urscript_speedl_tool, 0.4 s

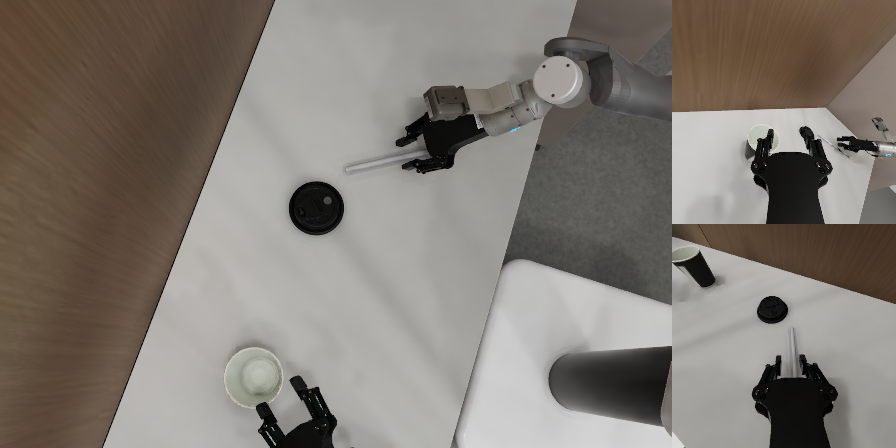R 111 1006 324, -77 62 -18, -22 0 97, 33. L -71 883 -44, -54 15 83, 72 -43 55, 55. Camera 1058, 0 98 20, 100 0 0

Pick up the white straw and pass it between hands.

speedl(in_tool([-0.048, 0.016, -0.034, -0.01, -0.09, -0.01]), a=5) # right
rq_move(159) # right
speedl(in_tool([0.038, 0.094, 0.039, -0.01, 0.14, -0.36]), a=5) # left
rq_move(91) # left
